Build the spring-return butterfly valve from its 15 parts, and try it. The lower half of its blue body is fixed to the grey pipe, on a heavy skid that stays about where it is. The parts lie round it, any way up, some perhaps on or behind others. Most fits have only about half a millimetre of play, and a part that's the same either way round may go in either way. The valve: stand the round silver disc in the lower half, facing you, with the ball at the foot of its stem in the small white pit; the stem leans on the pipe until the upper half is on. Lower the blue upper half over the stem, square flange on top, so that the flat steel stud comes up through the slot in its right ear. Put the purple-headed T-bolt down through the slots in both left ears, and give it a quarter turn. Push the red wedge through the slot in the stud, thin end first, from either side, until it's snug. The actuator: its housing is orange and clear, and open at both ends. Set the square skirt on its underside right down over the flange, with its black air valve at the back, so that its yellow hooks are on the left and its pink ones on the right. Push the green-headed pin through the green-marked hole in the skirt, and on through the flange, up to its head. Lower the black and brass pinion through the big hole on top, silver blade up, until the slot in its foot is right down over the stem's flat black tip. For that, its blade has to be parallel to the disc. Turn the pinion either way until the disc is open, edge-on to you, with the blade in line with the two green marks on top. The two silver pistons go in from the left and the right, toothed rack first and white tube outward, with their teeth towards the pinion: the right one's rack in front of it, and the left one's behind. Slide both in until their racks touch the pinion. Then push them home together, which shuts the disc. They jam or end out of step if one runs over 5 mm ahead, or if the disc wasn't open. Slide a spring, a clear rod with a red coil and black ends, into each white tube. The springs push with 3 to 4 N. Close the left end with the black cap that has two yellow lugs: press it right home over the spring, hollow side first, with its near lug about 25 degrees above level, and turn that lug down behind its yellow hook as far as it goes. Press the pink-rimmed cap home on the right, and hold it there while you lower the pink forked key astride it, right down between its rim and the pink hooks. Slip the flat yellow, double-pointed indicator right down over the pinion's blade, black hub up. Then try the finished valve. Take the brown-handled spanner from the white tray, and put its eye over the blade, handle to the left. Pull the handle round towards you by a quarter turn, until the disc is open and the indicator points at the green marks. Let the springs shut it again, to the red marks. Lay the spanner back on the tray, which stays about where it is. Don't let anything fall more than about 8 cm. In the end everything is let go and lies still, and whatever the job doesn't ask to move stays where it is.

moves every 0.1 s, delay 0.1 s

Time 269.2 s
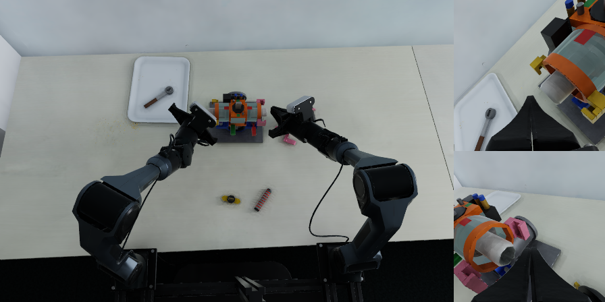C570 R537715364438536570578525557000 L485715363526548584575545451000

R516501499 L481500499
R514502498 L483501498
R512502498 L486501498
R509502498 L489500498
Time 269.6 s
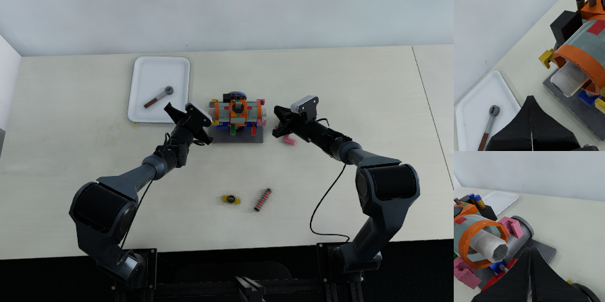C570 R540714364438535570578524558000 L482715363526548584575545451000

R508502498 L490500498
R508502498 L490500498
R508502498 L490500498
R507501499 L492500498
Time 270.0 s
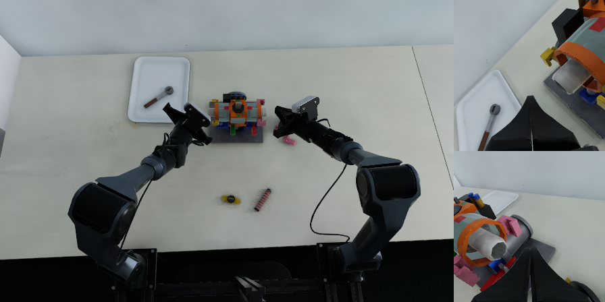C570 R541715364438536570578525557000 L481715363526548584575545451000

R504499500 L495501499
R502499500 L498500499
hold
hold
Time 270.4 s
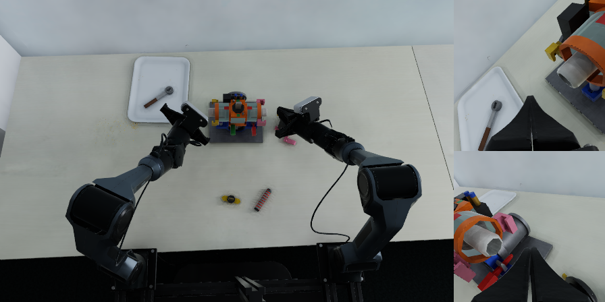C570 R542715363439536570579526556000 L479715363525549584576544452000

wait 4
R503494493501500499540 L493503495496501501540
R505487487501501498540 L486505489492501502540
R509480476502502498531 L474508478485502504534
R512476469502503497511 L467511470481502506514
R515474458503505495500 L458516460476502508500
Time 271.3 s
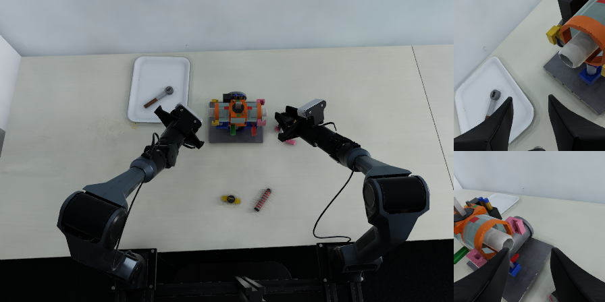C570 R544709358439534571579523556041 L474716358525558578574541447043

R515472449504506494500 L453521453472502510500
R512475442506507493500 L451525447469502510500
R510479438508507492500 L451526444468501510500
R509487441508508492500 L457526445468501506500
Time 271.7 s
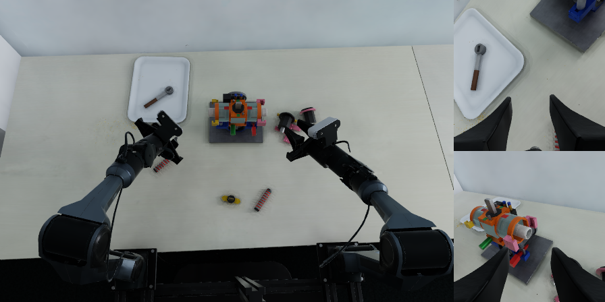C570 R548698340445532577583515554041 L459721343519580556571528435044

R508493445508508493500 L463526448469503504500
R509500454506507495500 L473522455473504501500
R509505462504506496500 L482517462476503498500
R508507473502505497500 L493517479485502498500
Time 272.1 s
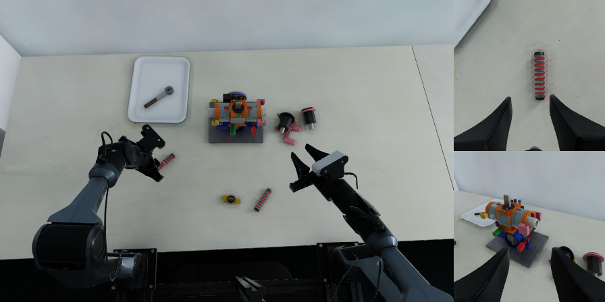C570 R551694321452526584587503549041 L447728326517595527569508428044

R507508480501504498500 L501518493492502498500
R505507490 L503513501497501499500
R503505496 L503508502
R502503500 L502504502
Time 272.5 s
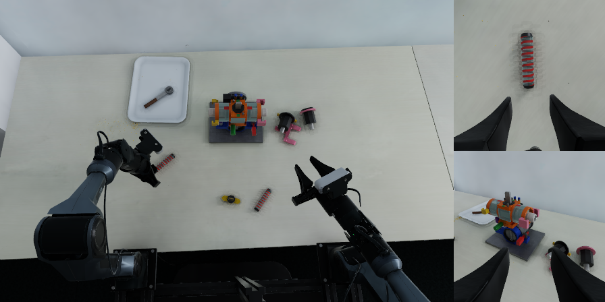C570 R553695315455523586589500546041 L446732322519597517568500427044

R501504500 L502504502
R500504500 L502504501
R500504500 L502504501
R501503500 L502502502
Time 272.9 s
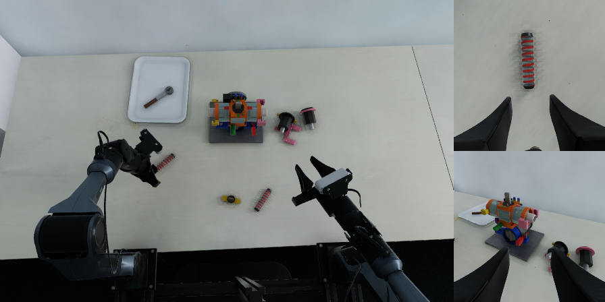C570 R553695315455523586589500546041 L446733322519597517569499427044

R501502500 L502501501
L502500501
hold
hold
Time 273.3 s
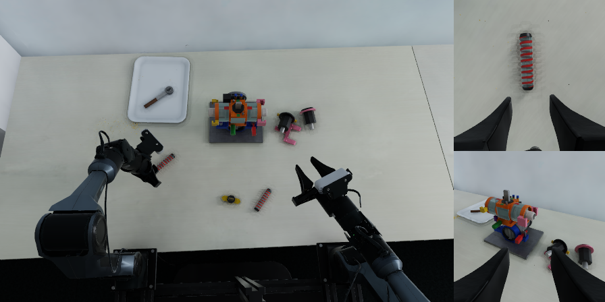C570 R553695315456524586589500546041 L446733322519597517568499427044

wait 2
L502510504
L503519506
L503521506
L503520503
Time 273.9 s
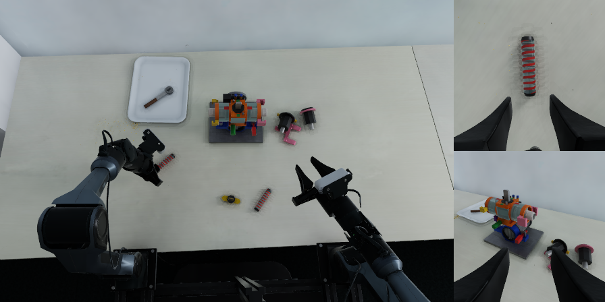C570 R553695315456524586589500546041 L447737324519597517568499427044

L503518500
L502516498
L502514497
L502512497
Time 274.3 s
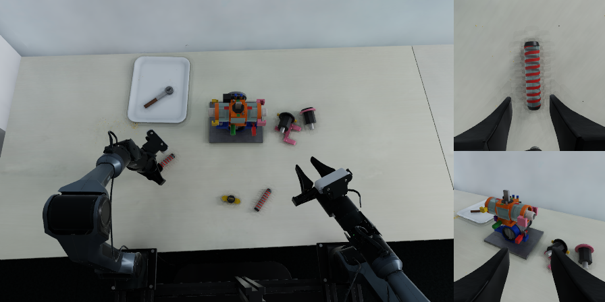C570 R553695315456524586589500546041 L448742326519596518568500427044

L501511496
L501510496
L501511496
L501509495
